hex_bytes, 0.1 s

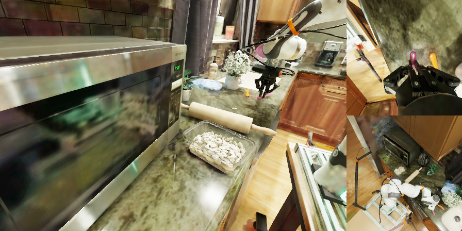R 542 318 922, -1 100 2, -62 -2 78, 17. Camera 567, 3 46 89, 100 -7 0

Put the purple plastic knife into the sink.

7FE8007D8800800800FFF
